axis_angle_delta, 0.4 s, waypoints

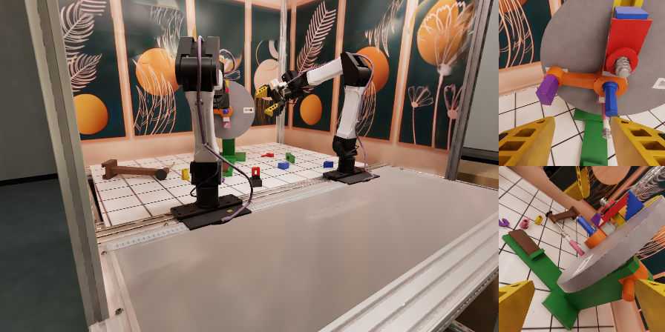R 344 -136 278, 29 91 -28, 77 -4 64, 92. L 355 93 276, 86 -41 -29, -43 -90 2, 49. Camera -667 608 328, 80 -54 -26, -55 -83 0

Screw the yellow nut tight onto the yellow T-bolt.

right position: 0.0 0.0 0.0; rotation: -0.86 0.50 0.14 0.1; gripper: 9.3
left position: -1.3 5.0 -4.1; rotation: -0.01 0.85 0.53 24.3; gripper: 4.9
